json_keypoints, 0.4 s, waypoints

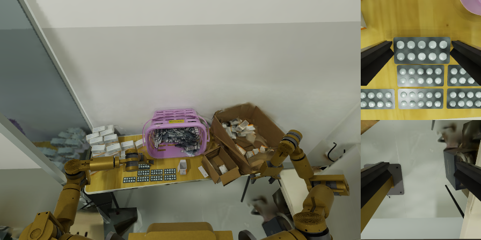R 358 -466 134, -2 0 -100, -1 -100 0, 91. L 544 252 21, 30 1 -95, 4 -100 0, 83. Camera -84 -6 1234, 65 0 -76, -1 -100 -1
{"right": {"points": [360.5, -465.9, 253.7, 359.1, -410.2, 133.8, 357.6, -521.2, 133.7]}, "left": {"points": [508.1, 251.0, 135.4, 546.5, 201.0, 21.1, 542.4, 303.5, 20.9]}}

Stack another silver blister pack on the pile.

{"left": {"points": [508.9, 254.3, 131.4, 546.5, 206.5, 16.9, 542.5, 304.9, 16.8]}}
